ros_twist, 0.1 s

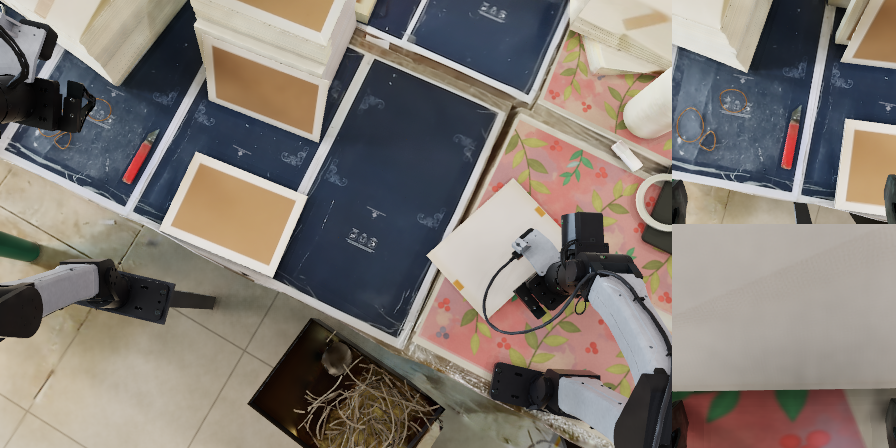R 200 -377 13, 0 0 -100, 80 -60 0, 97. L 269 462 312, 46 0 -89, -1 -100 0, 98. Camera 50 -6 1062, 16 4 -99, 22 -97 0

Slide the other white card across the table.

right_twist: {linear: {x: 0.064, y: 0.051, z: 0.012}, angular: {x: -0.02, y: 0.01, z: 0.20}}
right_gripper: {position: 0.098}
left_twist: {linear: {x: 0.000, y: 0.000, z: 0.000}, angular: {x: 0.00, y: 0.00, z: 0.00}}
left_gripper: {position: 0.098}
